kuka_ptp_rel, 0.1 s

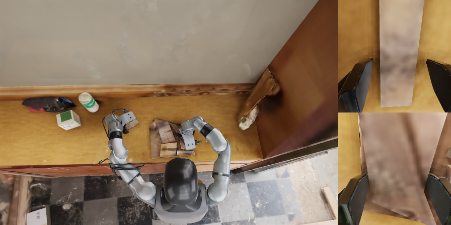R joints -106 -31 90 37 -10 -60 65, 292 -35 838, -2 0 -100, -21 98 0, 61. L joints -101 62 -115 54 -50 16 -70, 339 296 827, 8 -15 -99, -85 -52 1, 60. Camera 21 58 1888, 36 -1 -93, 1 -100 1

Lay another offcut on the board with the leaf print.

R: PTP_REL {A1 0.05, A2 0.00, A3 -0.08, A4 -0.01, A5 -0.15, A6 0.02, A7 -0.05}
R: GRIP(50.5)
L: PTP_REL {A1 0.21, A2 -0.15, A3 0.05, A4 0.29, A5 -0.06, A6 -0.16, A7 0.04}
L: GRIP(59.0)
